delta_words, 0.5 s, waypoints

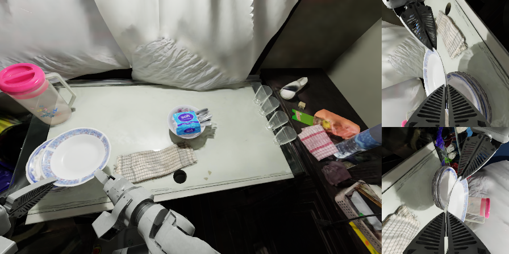R -219 579 137, -71 50 50, -44 -86 24, 3. L -349 578 103, 35 52 78, -21 85 -48, 3. Base. Camera 729, 12 86 50, 99 -14 0

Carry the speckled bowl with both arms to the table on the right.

R right 127 away 12 tipaway 1 cw 9 tipright 1 close 3 L right 123 down 2 away 30 tipaway 1 cw 8 tipright 1 close 3 B500500500
